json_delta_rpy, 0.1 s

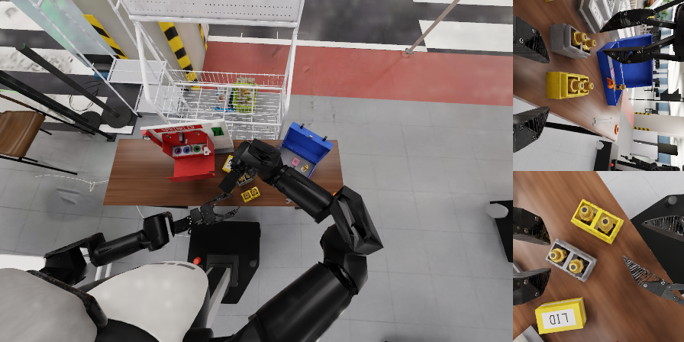R 420 -208 131, 1 1 -100, 53 85 2, 33. L 295 -157 79, 44 -84 -31, -88 -47 1, 61. Camera 240 -253 854, 26 0 -97, 2 -100 0

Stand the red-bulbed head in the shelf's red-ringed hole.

{"right": {"position": {"x": -0.2, "y": -0.1, "z": -3.2}}, "left": {"grip": 0.63}}
